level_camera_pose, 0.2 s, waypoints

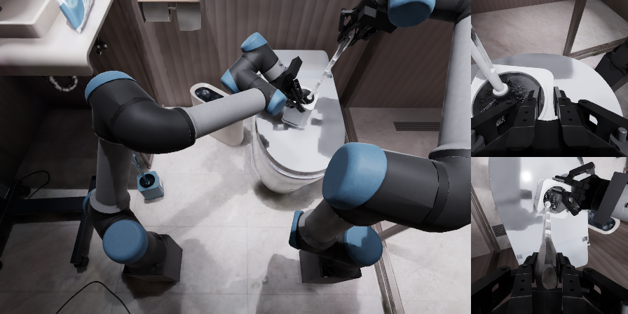R 336 487 697, -17 95 27, -96 -22 19, 24. L 241 717 636, 66 68 -31, -39 -5 -92, 16. Camera 1291, 0 86 50, 100 0 0
R584622424483595527404478519024 L560679409566568469461495408016

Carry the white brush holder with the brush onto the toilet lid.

R584623424483595527404478519000 L560680409566569469461495408000
